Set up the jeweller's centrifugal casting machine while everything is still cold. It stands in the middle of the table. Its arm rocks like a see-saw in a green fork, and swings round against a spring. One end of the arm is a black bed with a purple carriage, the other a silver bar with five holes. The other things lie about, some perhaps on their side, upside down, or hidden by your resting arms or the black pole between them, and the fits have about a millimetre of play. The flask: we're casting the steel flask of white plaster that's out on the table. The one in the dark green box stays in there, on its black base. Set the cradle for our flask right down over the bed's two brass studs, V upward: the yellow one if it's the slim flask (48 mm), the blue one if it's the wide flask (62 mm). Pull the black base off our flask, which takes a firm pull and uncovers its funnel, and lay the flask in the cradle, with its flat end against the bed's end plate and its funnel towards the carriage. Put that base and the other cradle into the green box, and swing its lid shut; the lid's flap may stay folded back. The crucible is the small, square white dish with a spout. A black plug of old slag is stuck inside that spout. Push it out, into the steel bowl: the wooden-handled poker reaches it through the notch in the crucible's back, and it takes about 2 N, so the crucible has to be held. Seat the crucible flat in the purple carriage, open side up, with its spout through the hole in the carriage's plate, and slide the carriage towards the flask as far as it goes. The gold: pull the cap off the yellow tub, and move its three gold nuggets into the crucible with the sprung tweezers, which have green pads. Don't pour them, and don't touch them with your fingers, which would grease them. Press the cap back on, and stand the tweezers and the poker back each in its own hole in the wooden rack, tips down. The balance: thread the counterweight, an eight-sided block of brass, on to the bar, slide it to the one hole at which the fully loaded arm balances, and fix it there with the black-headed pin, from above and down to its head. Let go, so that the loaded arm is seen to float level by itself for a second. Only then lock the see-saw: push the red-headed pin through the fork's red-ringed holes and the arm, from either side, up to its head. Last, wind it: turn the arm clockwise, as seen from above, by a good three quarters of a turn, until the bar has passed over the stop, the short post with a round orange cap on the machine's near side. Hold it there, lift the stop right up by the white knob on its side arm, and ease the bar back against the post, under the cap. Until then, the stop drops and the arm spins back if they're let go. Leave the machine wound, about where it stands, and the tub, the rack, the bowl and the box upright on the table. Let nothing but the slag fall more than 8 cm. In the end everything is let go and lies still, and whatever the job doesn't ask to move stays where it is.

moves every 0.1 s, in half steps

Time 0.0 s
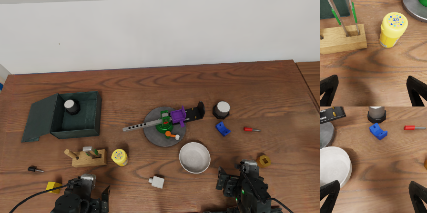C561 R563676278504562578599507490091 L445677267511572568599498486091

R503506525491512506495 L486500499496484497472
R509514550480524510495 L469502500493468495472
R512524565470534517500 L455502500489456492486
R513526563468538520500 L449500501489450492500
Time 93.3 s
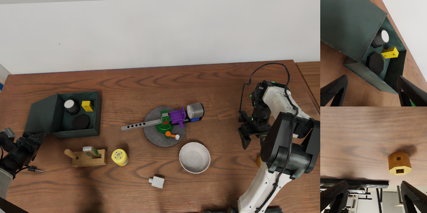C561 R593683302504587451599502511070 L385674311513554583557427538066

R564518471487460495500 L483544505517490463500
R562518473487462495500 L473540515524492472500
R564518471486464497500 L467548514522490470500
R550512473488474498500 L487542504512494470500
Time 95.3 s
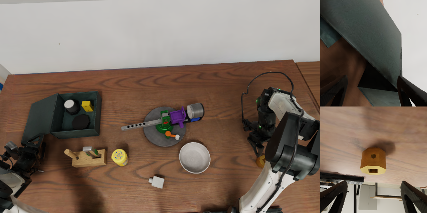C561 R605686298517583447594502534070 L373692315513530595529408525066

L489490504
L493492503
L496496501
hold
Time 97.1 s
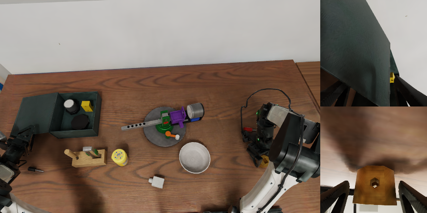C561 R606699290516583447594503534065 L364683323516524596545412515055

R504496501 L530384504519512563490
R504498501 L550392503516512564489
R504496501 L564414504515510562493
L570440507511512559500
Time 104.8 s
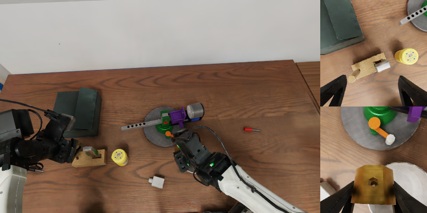C561 R520681295474586544590504544044 L429649296517590540594497467068

R442530505521512510490 L526488493479480504500
R422532504524508513490 L538490491475480503500
R455528500515510509490 L522492502483482505500
R457528502517512507490 L522502502481480505500
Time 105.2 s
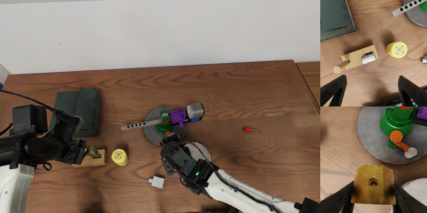C561 R508684295469579554589505545044 L436648292515595529596493472068

R446526506524512511490 L531508498477480504500
R426528506528508513490 L542510494473480503500
R459526500519510508490 L526504503483482505500
R465528504519510506490 L528514503481480505500
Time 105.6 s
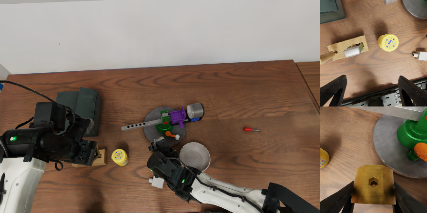C561 R497688296464569563589505545044 L443651289515597516597489479068

R452526507524510511490 L539526497477480504500
R440526507528508511490 L548536495473480503500
R459532502521508506490 L548546493471480503500
R478528506515510505490 L545552488471480503500
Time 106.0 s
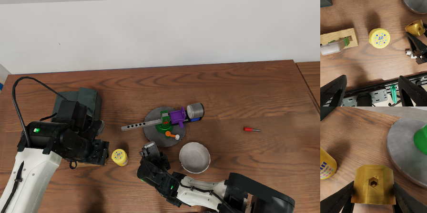C561 R487693296461560570589503546044 L451655287515599505598485486068

R486518510513510507490 L539554485471482505500
R486512508513508508490 L532548490475484503500
R487508506511508508490 L523538494481486505500
R493514503507506505490 L516526501487490504500
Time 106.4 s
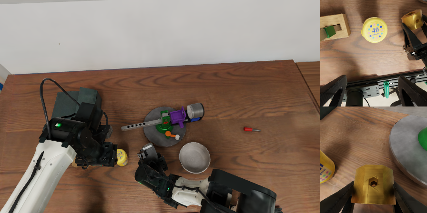C561 R485697297462557573589502545044 L455661284515599495599485494068

R497518504505506505490 L511516504493494503500
R497516504505506507490 L507512507495496503500
R498516502505504505490 L505512507
R500514500503504505490 L505512507
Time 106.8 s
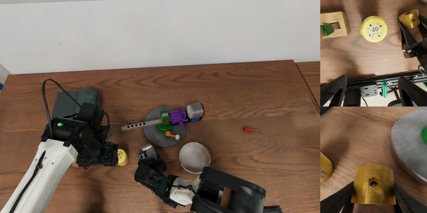C561 R485700297462556573590503544044 L456661284515599494599485496068

R502514500503504505490 L505512507
R502516500503504505490 L503510505
R502516500503504505490 L501506504
R504514499504504503490
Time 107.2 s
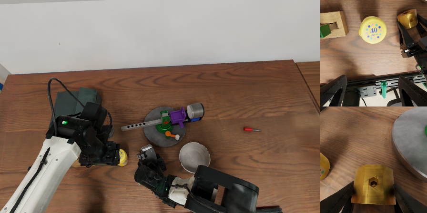C561 R484702297462556573590503544044 L457662284514599492599485496068

R504506499503504505490
R504504499503504505490
R507504497503504505490
R507504497
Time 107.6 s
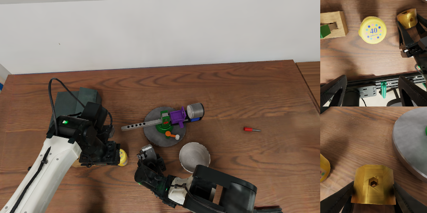C561 R484702298461555574590504544044 L457663285514599492599485497068

R509506496
R507506497
R504506499
R504506499
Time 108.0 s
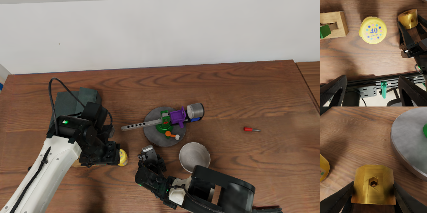C561 R484702297462553575590504543044 L457663285514599492599486497068

R504506499
R504506499
R504506499
R502506498
R502504498
R502504498
R502504498
R502504498
R502504498
R502504498
R502504498
R502504498
R502504498
R502504498
R502504498
R502504498
R502504498498500498522
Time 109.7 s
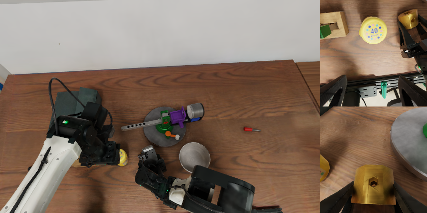C561 R485702297462553575590504542047 L457663285514599492599486497068

R502504498498500498522
R500500500498500500515
R496496501
R494494501
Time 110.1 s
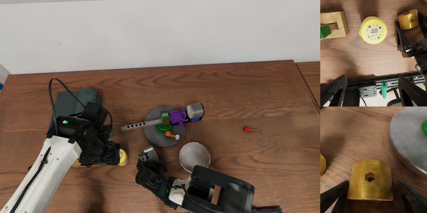C561 R486703297463555575591503542065 L457663285514599492599486497068

R493494503
R493494503
R493494503
R495472493500496500500
R497452485
R494420477502494502500
R494402468501492506500
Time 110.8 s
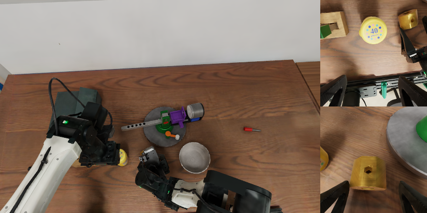C561 R488698294465559573590499544065 L457663285514599492599486497068

R492422478503494507500
R514438488495502515500
R544456492483508517500
R558462495475512524500 L525514495493504503500
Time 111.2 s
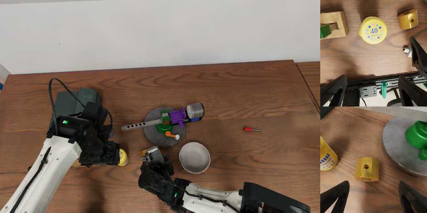C561 R493688291464561571590504542065 L457663285514599492599486496068

R560472497472514527500 L549530487485508505500
R550488491471510525500 L560540485480508508500
R549494487469508523500 L560542483478506510500
R551492487469508525500 L562542483478504510500
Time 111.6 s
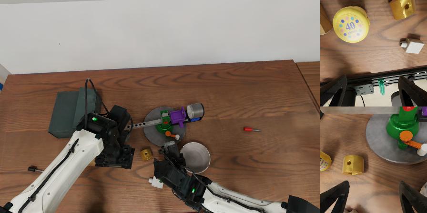C561 R503685291464567565593518532065 L467670281507598479599490488068

R547490488471506525500 L559538487478504508500
R545490486471506525500 L565534490480504507500
R548492485469504523500 L569534491480504507500
R544494484471504523500 L569532489481504505500
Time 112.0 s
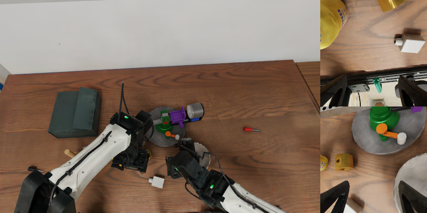C561 R514682291463572558593531520065 L477677279499594467598495482068

R542492483471502525500 L572534487479504504500
R544492482471502525500 L574534485477504504500
R540492483473500523500 L570532483477504504500
R536488484475498524500 L569534480475504505500
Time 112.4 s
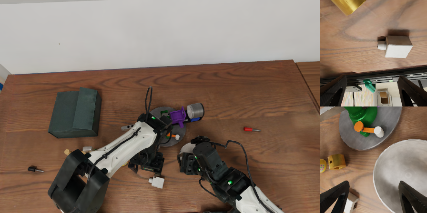C561 R525681290462577550591542505065 L488684277492590457597497477068

R531486486478496522500 L565530482477504506500
R522476490483494523500 L562528483479504504500
R509468498492490523500 L548520485483502503500
R503462505496490522500 L530508491490498500500
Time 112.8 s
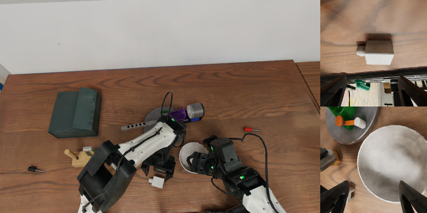C561 R533682288458581541587548493065 L497690275487585449596498472068

R503462505496490520500 L515498495494496499500
R505466507499490516500 L507494497494494499500
R503470507501490514500 L505494497496496499500
R501472506502490513500 L505496497496496499500
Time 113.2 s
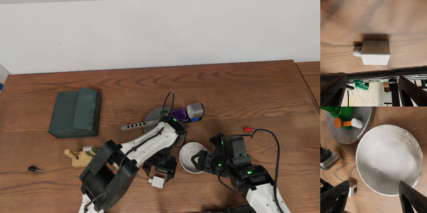C561 R536680287454581537584553488065 L498690275487585448596498472068

R500472508502492513500 L505496497496496501500
R500472510502492513500 L503498496
R502472511502492511500
R498474510504492509500
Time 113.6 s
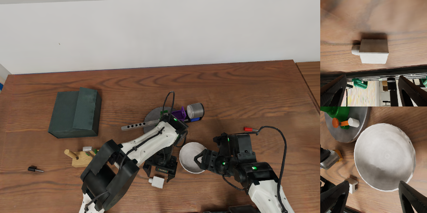C561 R538679287452581533582555484065 L498690274488584447596497474068

R494474511509492508500
R490476510509492508500
R490478510509492506500
R492478511509492506500
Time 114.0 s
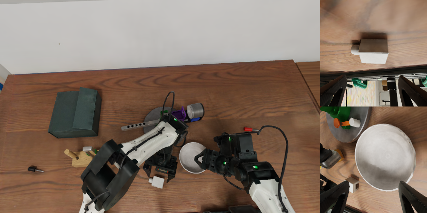C561 R538679287451581533582556485065 L498690274488584447597498474068

R492478511507492505500
R492482509507494505500
R495490503504496503500
R498496502
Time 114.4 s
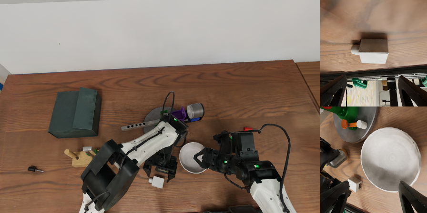C561 R537677288449579534581558489065 L498690274488584447597498474068

hold
hold
hold
hold
L500506498503498496500
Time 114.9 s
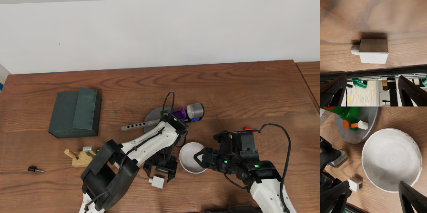C561 R537676288448578534581558490065 L498690274488584447597497474068

L499510494505498493500
L498514489508496491500
L495508485508496489500
L499498486510496488500
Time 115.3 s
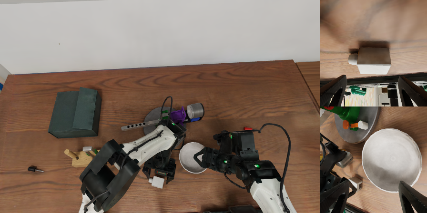C561 R537676288448578534581558490065 L497695273490585449597496475068

L501492486513496486500
L502488488510496488500
L502486490506498491500
L502494488503500496500
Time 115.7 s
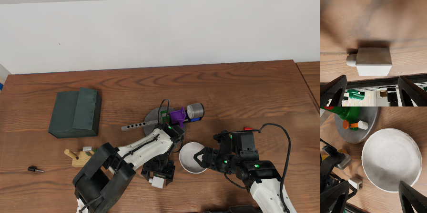C561 R537676288448578534581558490065 L497696272494587451597493477069

L501502486500502500500
L497508481498504502500
L495514481495504503500
L493518480493502505500
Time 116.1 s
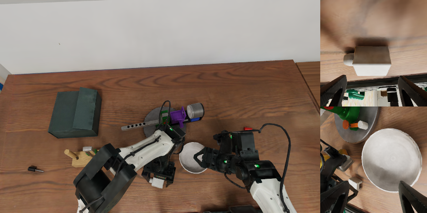C561 R537676288448578534581558490065 L497696271493587450597494476069

L495518483493502505500
L495518483493502505500
L495516483495502505500
L495516483495504505500
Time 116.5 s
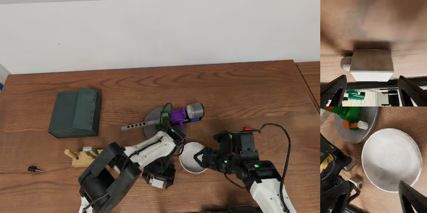C561 R537676288448578534581558490065 L497698270490585448597496475069

L493518480493504505500
L493514484495502503500
L494510489
L496504489
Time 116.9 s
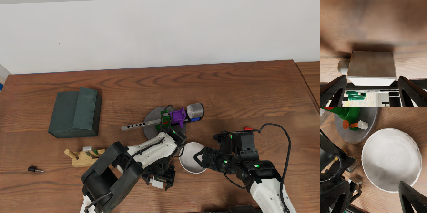C561 R537676288448578534581558490065 L497700268488584447597497474069

L496504491
L496504491
L496504491
L499502494
L501500496
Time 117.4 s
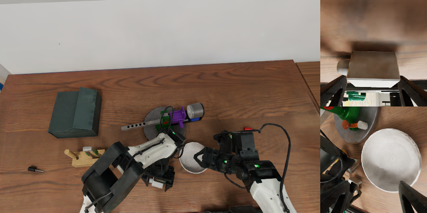C561 R537676288449579534581558490065 L496701267488583446597497474069

hold
hold
hold
hold
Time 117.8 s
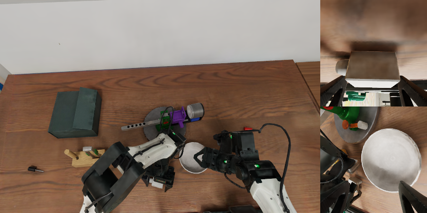C561 R537676288449579534581558490065 L496701267488583446597497474069

L500498500500500500464
L500498500500500500464
L502498500500500500483
L502498500500500500490
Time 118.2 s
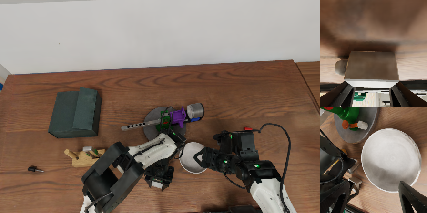C561 R537676288449579534581558490065 L496701267488583446597497474044

L500500500500500500490
L500500500500500500490
L500470502
R502500500 L497440504502500498490
L502438509505500495490
L511438527516504479490
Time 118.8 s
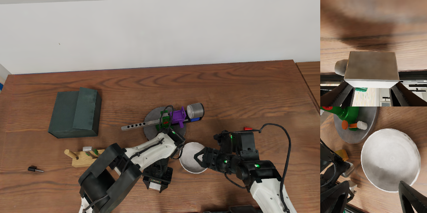C561 R538677288449579534581558489065 L495695265486582444597499474044

L508442534522508471490
L499448536523512464490
L489458537526514460490
L481464535526516460490
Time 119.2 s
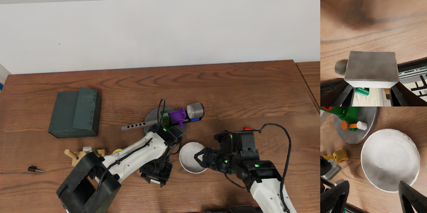C561 R538676288449579534581558489065 L496688270499590456593485468044

L480466531526518460490
L482466531526520458490
L482466531524520458490
R479490502501502516495 L484464530524520458490
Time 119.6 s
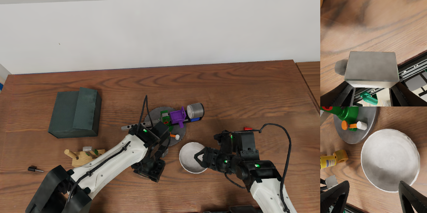C561 R538676288449579534581558489064 L493684274516593467586471458044

R458480506500504531495 L485464528524520458490
R439472509494502544500 L487464528527522456490
R431472501485500548500 L487464528527522456490
R423474496476494550500 L487464526527522456490
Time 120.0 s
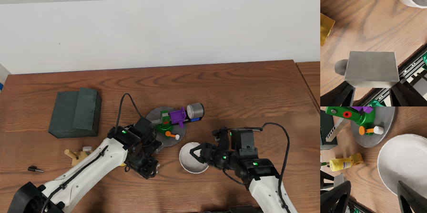C561 R531672292437569535570571488061 L490680279534592478574460446044

R421468495474492552500 L489464524527522456490
R421462499474490552500 L491462525527522454490
R421456499476488552500 L492462523527524454490
R421456499474486552500 L492460523529524453490
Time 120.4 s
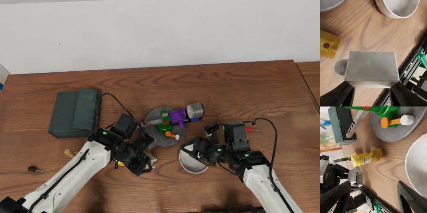C561 R521668294421555527552584483061 L488676283551585486560453436044

R423456496472486552500 L494460523529524453490
R424456494470486551500 L494458523532524451490
R425456490466484551500 L496456524532524451490
R427462486460482550500 L494454521532524451490
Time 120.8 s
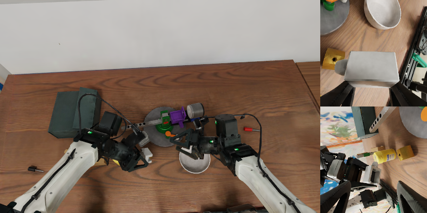C561 R510661298408534519531593482061 L486672287567574490544450425044

R432468481457480547500 L496452522534524451490
R454484473458484531500 L499464514525520462490
R462498464453480522500 L499470514523518464490
R461500468460478519500 L497474514521516465490
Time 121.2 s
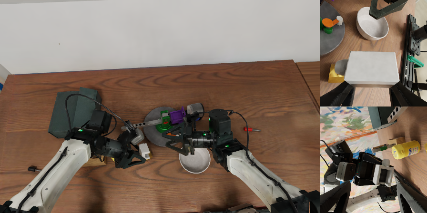C561 R503656300402519509516595474061 L485667290578561492528454416044

R460496474464478518500 L495476517518514467490
R472498474470482511500 L498478512515510474490
R475496479476486508500 L499476514515508476490
R473494483485488505500 L497474516514506478490
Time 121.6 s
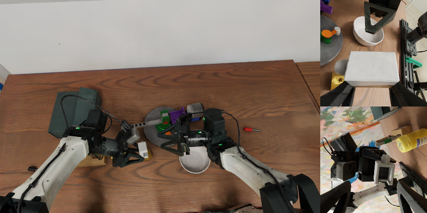C561 R499655299401514501512593465061 L484666291584553492519456412044

R472496485487490504500 L495476517514506478490
R474498485489490504500 L496476520514506480490
R474498487491492504500 L496474522516506481490
R474498487491492502500 L495472526516504481490
